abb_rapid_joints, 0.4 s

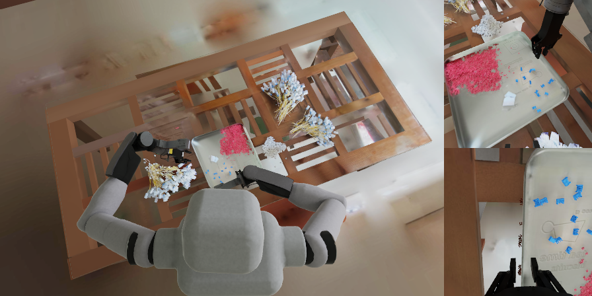R joints 30 35 -76 -104 -40 44 64, 293 -66 24, 16 8 -98, 91 37 18, 21. L joints -23 52 39 -88 -4 5 -70, 382 180 129, 1 -60 -80, -100 7 -6, 32. Camera 30 14 1274, 32 1 -95, 0 -100 -1
T_ROB_R: MoveAbsJ [30.0,34.6,-76.2,-103.5,-39.6,43.7,64.1], vmax, fine, tool0;
T_ROB_R: g_MoveTo 20.6;
T_ROB_L: MoveAbsJ [-23.3,51.7,38.8,-88.2,-4.4,5.5,-70.2], vmax, fine, tool0;
T_ROB_L: g_MoveTo 32.2;

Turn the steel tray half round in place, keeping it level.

T_ROB_R: MoveAbsJ [30.9,34.4,-77.8,-102.1,-38.2,43.9,62.1], vmax, fine, tool0;
T_ROB_R: g_MoveTo 20.0;
T_ROB_L: g_MoveTo 31.2;
